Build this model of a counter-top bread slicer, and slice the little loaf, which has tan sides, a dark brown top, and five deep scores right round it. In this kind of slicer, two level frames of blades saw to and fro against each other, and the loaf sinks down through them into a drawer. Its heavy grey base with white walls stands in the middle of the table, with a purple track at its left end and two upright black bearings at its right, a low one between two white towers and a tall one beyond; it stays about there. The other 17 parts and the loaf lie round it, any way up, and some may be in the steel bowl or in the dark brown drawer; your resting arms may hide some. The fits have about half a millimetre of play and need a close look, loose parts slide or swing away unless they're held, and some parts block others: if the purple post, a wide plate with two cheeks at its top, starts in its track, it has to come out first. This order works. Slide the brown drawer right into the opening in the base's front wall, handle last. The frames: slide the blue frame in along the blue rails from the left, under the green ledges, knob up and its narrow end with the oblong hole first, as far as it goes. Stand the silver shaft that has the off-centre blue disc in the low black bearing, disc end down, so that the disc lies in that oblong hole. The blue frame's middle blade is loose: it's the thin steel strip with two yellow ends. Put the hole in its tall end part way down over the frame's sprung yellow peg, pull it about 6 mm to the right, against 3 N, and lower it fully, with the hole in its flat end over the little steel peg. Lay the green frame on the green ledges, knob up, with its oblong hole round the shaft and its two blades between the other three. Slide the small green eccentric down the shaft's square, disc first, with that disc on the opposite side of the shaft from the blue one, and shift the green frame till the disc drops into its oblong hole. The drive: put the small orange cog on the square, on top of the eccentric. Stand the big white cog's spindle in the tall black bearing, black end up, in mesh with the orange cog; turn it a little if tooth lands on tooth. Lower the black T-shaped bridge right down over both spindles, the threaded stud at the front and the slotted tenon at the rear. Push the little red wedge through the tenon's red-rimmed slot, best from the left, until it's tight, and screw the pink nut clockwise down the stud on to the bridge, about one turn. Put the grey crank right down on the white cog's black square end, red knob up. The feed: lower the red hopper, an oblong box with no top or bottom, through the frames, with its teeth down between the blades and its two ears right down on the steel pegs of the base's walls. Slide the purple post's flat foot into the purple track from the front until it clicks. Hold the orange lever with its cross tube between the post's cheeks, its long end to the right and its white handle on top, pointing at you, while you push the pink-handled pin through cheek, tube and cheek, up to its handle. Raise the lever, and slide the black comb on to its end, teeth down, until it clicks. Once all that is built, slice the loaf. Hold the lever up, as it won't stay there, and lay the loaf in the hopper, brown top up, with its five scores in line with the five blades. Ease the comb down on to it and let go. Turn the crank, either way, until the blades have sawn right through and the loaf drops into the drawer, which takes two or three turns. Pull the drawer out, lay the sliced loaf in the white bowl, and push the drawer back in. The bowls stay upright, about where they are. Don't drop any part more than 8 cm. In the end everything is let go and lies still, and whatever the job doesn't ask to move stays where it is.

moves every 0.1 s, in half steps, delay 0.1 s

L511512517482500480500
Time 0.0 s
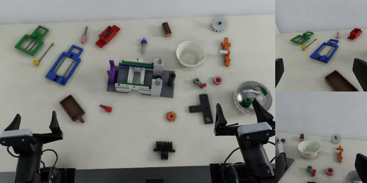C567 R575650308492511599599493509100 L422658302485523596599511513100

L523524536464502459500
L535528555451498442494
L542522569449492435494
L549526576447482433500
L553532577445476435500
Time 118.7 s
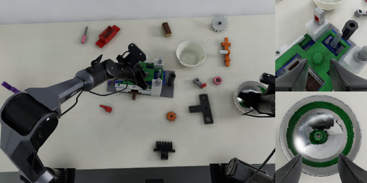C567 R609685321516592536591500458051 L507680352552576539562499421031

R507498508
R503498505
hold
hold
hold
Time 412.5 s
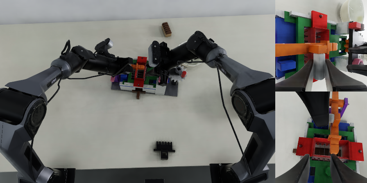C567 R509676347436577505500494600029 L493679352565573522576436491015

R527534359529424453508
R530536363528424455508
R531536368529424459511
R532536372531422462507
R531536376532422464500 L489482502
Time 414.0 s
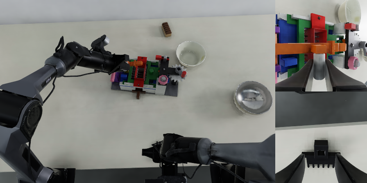C567 R525693273501600502400501505042 L490675353565573521576435491015

R497502505
R497500503
hold
hold
hold
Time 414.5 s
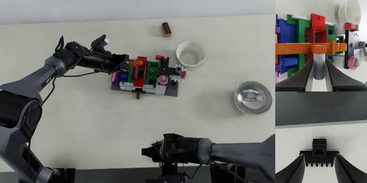C567 R524693273500600503400500505042 L490675353565573521576435491015

hold
R502518500498500502500
R502532500
R502536500
R502536502
R502532502
R502528500
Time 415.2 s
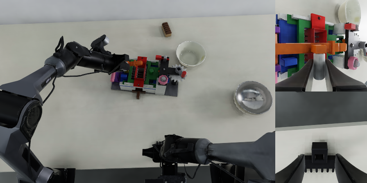C567 R524698274498600503400498505042 L490675353565573521576435491015

R500526500
R502522500
R502522500
R502522500
R502520500
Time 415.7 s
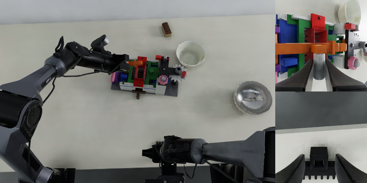C567 R524702274498600503400498505042 L490675353565573521576435491015

R502514500
R504510501
R504508501
R506506499
R506506499
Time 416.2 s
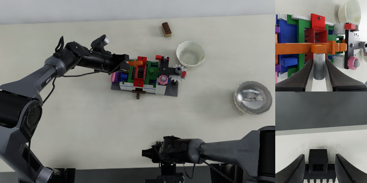C567 R524704274498600503400498505042 L490675353565573521576435491015

R504506499
R502504500
hold
hold
hold
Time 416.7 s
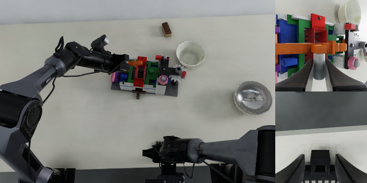C567 R524704274499600502400499505042 L490675353565573521576435491015

hold
R500500500498500502460
R498500500498500502460
R498500500498500502472
R500500500500500500475
R500500500500500500475
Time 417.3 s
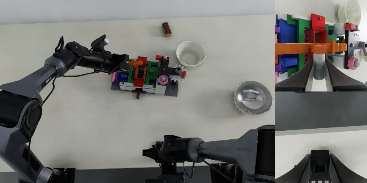C567 R524704274499600502400499505026 L490675353565573521576435491015

R500500500500500500475
R500492500
R500484500
R498464500
R498446500
R498454500
R500472500
R500486500
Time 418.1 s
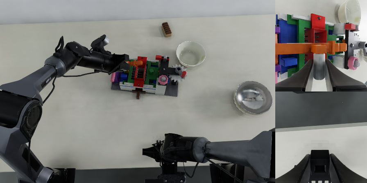C567 R524699274499600501400499505026 L490675353565573521576435491015

R498488502
R496488501
R496488501
R496492501
R498496500
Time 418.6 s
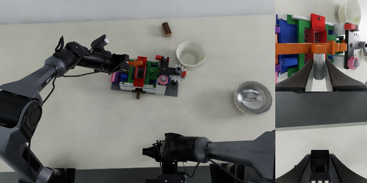C567 R524698274499600502400499505026 L490675353565573521576435491015

hold
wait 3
R485480542492526510490
R471458584483552521490
R461442614475570531490
R459438622472574535490
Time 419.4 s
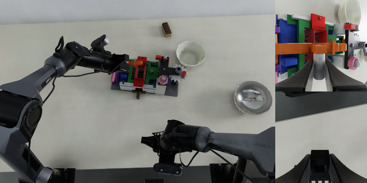C567 R521694282492600497403493522026 L490675353565573521576435491015

R459438622469574538490
R461442622467572540490
R461444622464570541490
R461446622464568543490
R465446623463568545490
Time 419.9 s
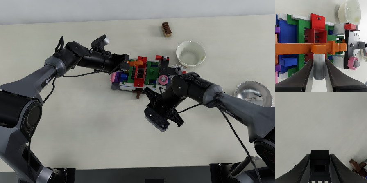C567 R512680309461591489432479570026 L490675353565573521576435491015

R466444626463568547490
R476446630461568549490
R483450633460568551490
R502456640461570549490
R515460645463572549490
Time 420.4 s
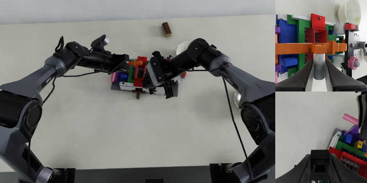C567 R507669337430572496479485597026 L490675353565573521576435491015

R512478615471556537490
R500496582479540528490
R495504542488520516490
R495506521494512509490
R499502514497508503490
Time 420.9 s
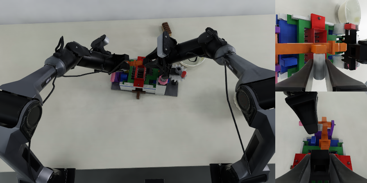C567 R508667355418557508510499600026 L490675353565573521576435491015

R499500512498506502490
R500502510
R502502511
R501502506
R501500506
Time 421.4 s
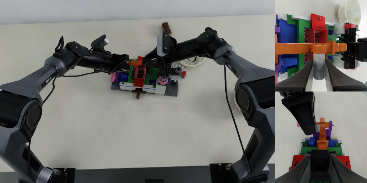C567 R508667356418556509511500599026 L490675353565573521576435491015

R501500504
hold
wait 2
R500504502501500506490
R495510503504500511490
R494514501505500515490
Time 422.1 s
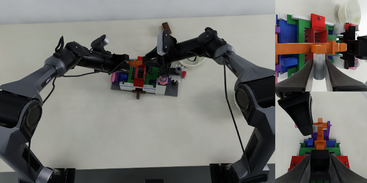C567 R508667357417555511514501599026 L490675353565573521576435491015

R495516497503500513490
R497512495501498506490
R499508494
R500506492
R500504492
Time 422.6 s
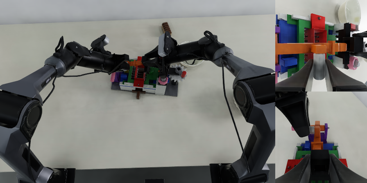C567 R507669358414549513515500599026 L490675353565573521576435491015

R500502492
R500502492
R500502492
R500502492
R500502492
R499502494
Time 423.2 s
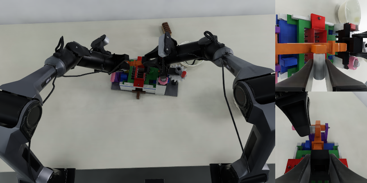C567 R507669358414549512514500599026 L490675353565573521576435491015

hold
hold
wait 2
R500500500502500500490
R500500498
hold
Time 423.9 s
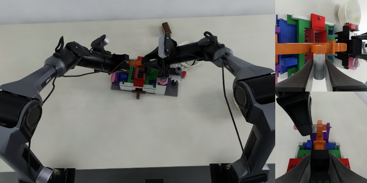C567 R507669357414549511513500599026 L490675353565573521576435491015

hold
R493496503
R487498503
R487500503
R485502505502500500490
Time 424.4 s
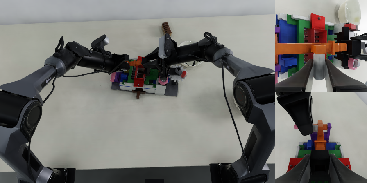C567 R507669356414549511513500599026 L490675353565573521576435491015

R480506506
R482506506
R486504507
R489504504
R491504504
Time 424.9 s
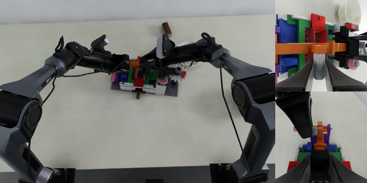C567 R505670357413548512513500599026 L490675353565573521576435491015

R493504503
R493504503
R493504503
R496504501
hold
hold
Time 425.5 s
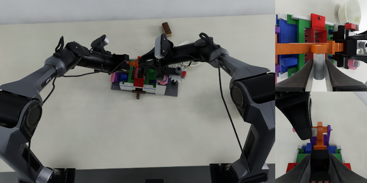C567 R504670357413549512513500599026 L490675353565573521576435491015

hold
R496504501
R489506502500498502490
R489506502
R487506501
R486506499
R490506500
